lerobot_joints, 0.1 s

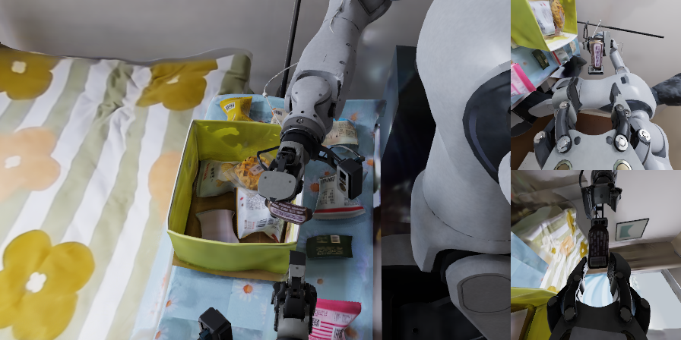R joints -28 -59 -4 -104 -119 12 -5, 316 165 294, 15 99 3, 12 -5 99, 37. L joints -26 1 54 -95 -79 -33 -77, 273 286 312, 5 -99 -15, 7 -14 99, 52. Camera 280 610 923, 10 -63 -77, -99 -15 0
{"right_j1.pos": -27.7, "right_j2.pos": -58.6, "right_j3.pos": -4.0, "right_j4.pos": -103.9, "right_j5.pos": -119.2, "right_j6.pos": 12.4, "right_j7.pos": -4.6, "right_grip.pos": 31, "left_j1.pos": -26.1, "left_j2.pos": 0.8, "left_j3.pos": 54.0, "left_j4.pos": -95.1, "left_j5.pos": -78.7, "left_j6.pos": -33.3, "left_j7.pos": -77.1, "left_grip.pos": 43}

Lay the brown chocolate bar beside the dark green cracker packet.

{"right_j1.pos": -24.3, "right_j2.pos": -51.1, "right_j3.pos": -4.2, "right_j4.pos": -114.7, "right_j5.pos": -115.5, "right_j6.pos": 2.0, "right_j7.pos": -0.6, "right_grip.pos": 27, "left_j1.pos": -26.4, "left_j2.pos": 1.4, "left_j3.pos": 53.6, "left_j4.pos": -94.0, "left_j5.pos": -79.2, "left_j6.pos": -33.1, "left_j7.pos": -78.1, "left_grip.pos": 43}
